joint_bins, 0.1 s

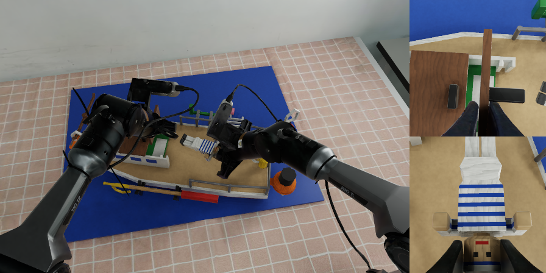R joints 29 94 -66 8 32 -33, 364 -85 135, 43 31 -85, 79 -59 19, 24. L joints -28 107 -100 5 57 -11, 430 73 195, 46 -15 -88, -33 -94 -1, 6. Camera 14 24 779, 53 -10 -84, -19 -98 0

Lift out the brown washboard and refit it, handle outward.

126 138 118 142 135 112 0 134 126 129 124 129 136 0
